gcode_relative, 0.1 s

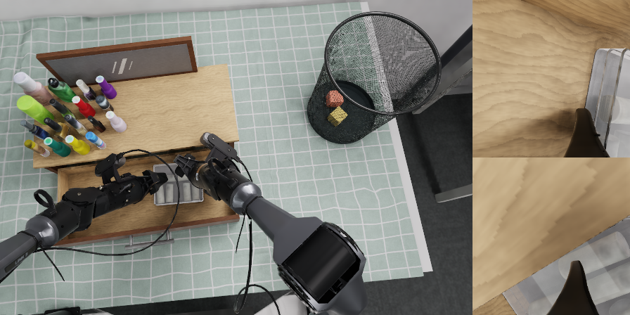R 322 -25 37, 28 31 -91, -53 -74 -42, 58. L 311 70 39, 37 -51 -78, 18 -78 60, 43. Camera 124 -103 842, 28 -3 -96, -9 -100 1

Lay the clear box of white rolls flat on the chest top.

T1 G91 G1 X-0.2 Y0.4 Z0.0 A-0.1 B-0.1 C0.0 S59.3
T2 G91 G1 X0.0 Y0.0 Z0.0 A0.1 B-0.1 C0.1 S43.5
